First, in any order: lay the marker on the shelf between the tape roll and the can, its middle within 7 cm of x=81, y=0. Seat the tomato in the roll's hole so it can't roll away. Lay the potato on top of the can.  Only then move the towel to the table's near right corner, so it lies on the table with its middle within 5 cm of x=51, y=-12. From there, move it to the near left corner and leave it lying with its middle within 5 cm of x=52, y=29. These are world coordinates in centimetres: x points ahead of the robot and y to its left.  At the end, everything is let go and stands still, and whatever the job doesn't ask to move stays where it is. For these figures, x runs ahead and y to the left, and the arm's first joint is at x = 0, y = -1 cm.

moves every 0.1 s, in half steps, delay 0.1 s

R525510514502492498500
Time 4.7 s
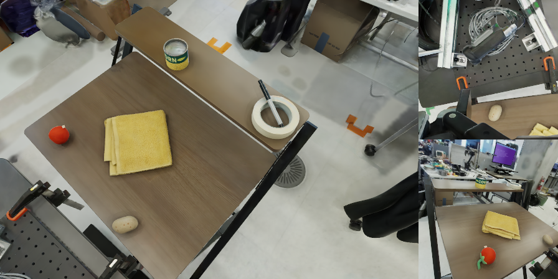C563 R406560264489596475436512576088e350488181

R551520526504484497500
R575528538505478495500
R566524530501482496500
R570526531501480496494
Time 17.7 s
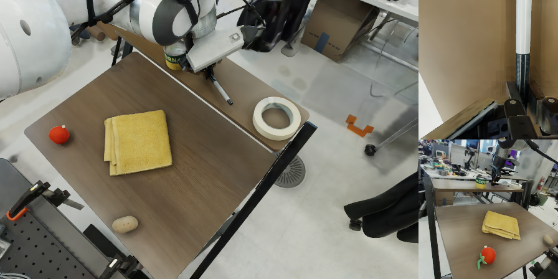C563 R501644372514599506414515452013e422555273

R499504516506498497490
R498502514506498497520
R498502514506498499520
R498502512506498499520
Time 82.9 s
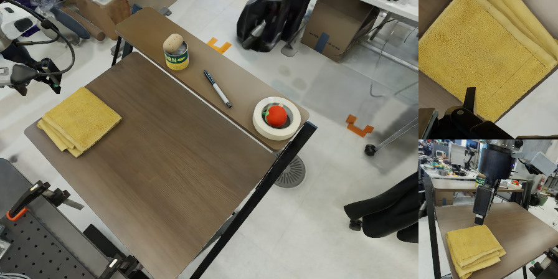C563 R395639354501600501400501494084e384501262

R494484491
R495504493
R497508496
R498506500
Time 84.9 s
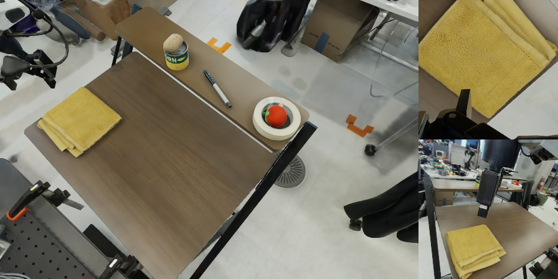C563 R395635353500600500400500493088e384499259

hold
hold
hold
hold
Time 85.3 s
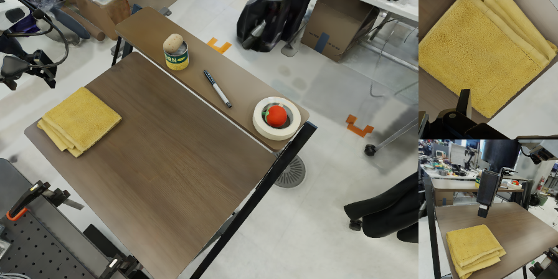C563 R395635353500600500400500493088e384499259

hold
hold
hold
hold
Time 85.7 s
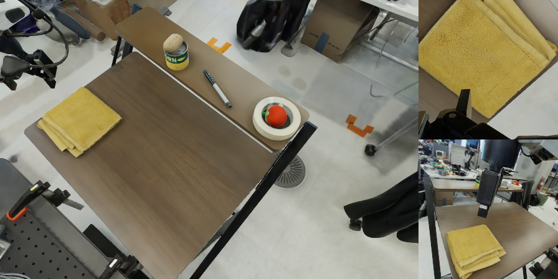C563 R395635353500600500400500493088e384499259

done
